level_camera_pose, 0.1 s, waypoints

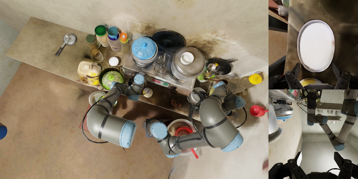R 424 904 140, -92 -32 22, -25 6 -97, 87. L 42 1180 278, 0 100 0, 16 0 99, 88. Camera 1192, 0 97 23, 100 0 0
R606726285408468522475506403087 L510795319500600500516500599088

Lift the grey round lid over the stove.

R606726285408468522475506403088 L510796319500600501515499599088
